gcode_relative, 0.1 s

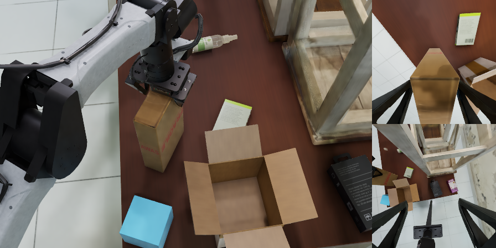R 278 -360 496, 48 0 -88, -1 -100 0, 98. L 453 59 198, 5 -2 -100, -38 -93 0, 80. Camera 0 -4 850, 51 2 -86, 1 -100 -1

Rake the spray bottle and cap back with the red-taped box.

T2 G91 G1 X2.1 Y-1.3 Z-2.3
